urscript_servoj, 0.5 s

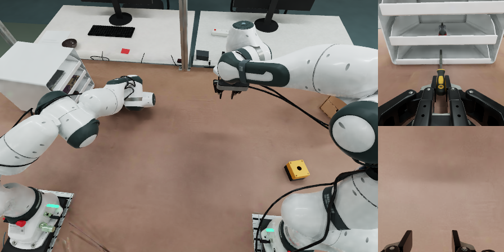R joints -16 13 45 -110 -11 120 -149, 534 -254 255, 0 1 -100, -4 100 1, 50. L joints -46 70 24 -75 42 95 -136, 621 464 37, 7 97 -22, 100 -8 -2, 15. Camera -112 -145 989, 53 6 -84, 10 -100 0
servoj([-0.2742, 0.2302, 0.7851, -1.9254, -0.1849, 2.1013, -2.5923]) # right
rq_move(109) # right
servoj([-0.8016, 1.2185, 0.4271, -1.3129, 0.7349, 1.6666, -2.3728]) # left
rq_move(211) # left

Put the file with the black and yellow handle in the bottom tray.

rq_move(110) # right
servoj([-0.7489, 1.1283, 0.4868, -1.5196, 0.8119, 1.8674, -2.4151]) # left
rq_move(255) # left
